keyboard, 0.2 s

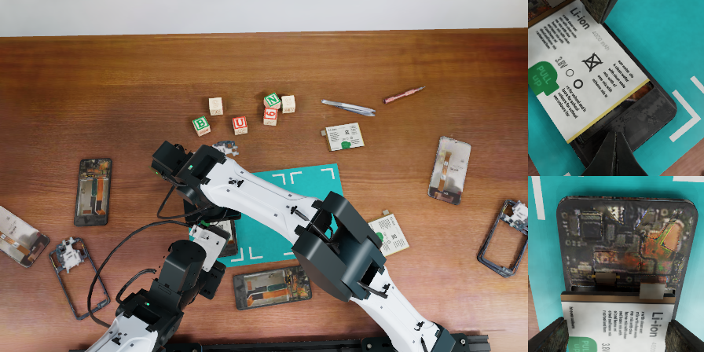R -90 873 244, -1 100 1, 99 1 15, 60. L -91 882 163, 31 76 57, 88 0 -47, 0. Camera 907, 1 94 35, 100 -1 0

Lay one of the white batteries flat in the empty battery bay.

R> f3 s1 x6
